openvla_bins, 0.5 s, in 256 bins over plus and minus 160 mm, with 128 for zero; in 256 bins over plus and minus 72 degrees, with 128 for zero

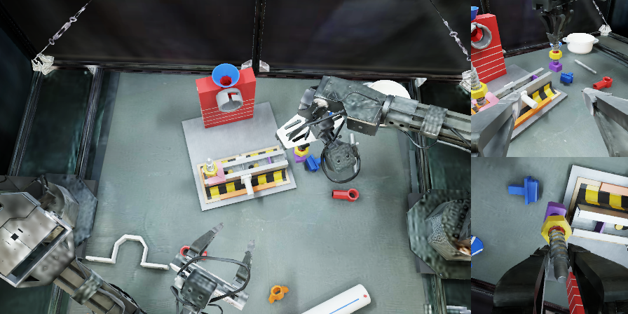R 151 -34 863, 0 36 93, -89 44 -16, 15. L -1 153 753, 50 -78 38, 87 45 -22, 58. Camera 943, 0 -36 -93

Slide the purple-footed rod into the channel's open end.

125 132 137 127 128 127 0 128 128 128 128 128 128 250
